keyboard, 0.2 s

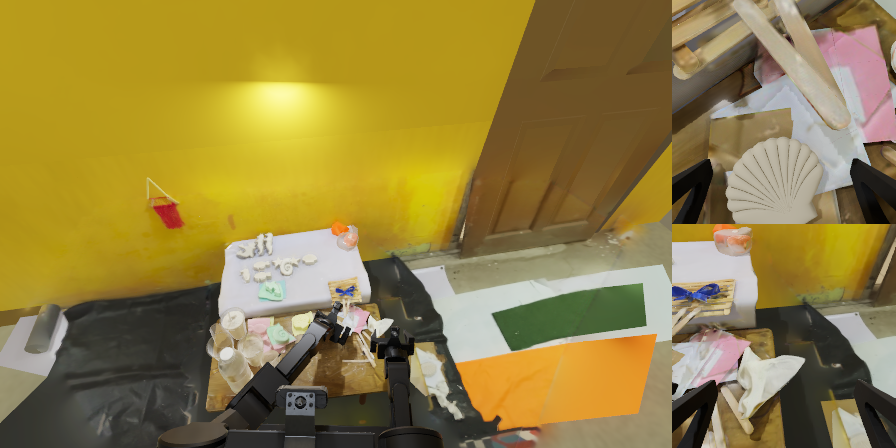R 182 1089 543, 2 36 93, 100 -1 -2, 99. L -9 1182 618, 33 78 53, 85 -1 -52, 99. Camera 1204, -1 71 71, 100 1 0

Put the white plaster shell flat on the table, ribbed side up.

R> x1
